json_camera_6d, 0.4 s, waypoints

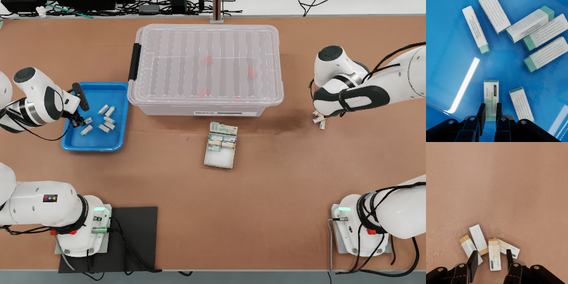R 472 -129 1074, 33 41 85, 17 86 -48, 42. L -580 -89 1123, 3 35 94, 47 82 -32, 18. Camera 1040, -1 -35 -94
{"right": {"position": [0.472, -0.129, 1.074], "rotation": [0.930, -0.299, -0.215, 0.165, 0.861, -0.482], "gripper": 0.042}, "left": {"position": [-0.580, -0.089, 1.123], "rotation": [0.881, -0.453, 0.139, 0.473, 0.820, -0.322], "gripper": 0.018}}

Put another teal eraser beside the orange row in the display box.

{"right": {"position": [0.472, -0.129, 1.075], "rotation": [0.930, -0.298, -0.215, 0.164, 0.860, -0.482], "gripper": 0.042}, "left": {"position": [-0.547, -0.100, 1.057], "rotation": [0.891, -0.431, 0.146, 0.455, 0.832, -0.318], "gripper": 0.000}}
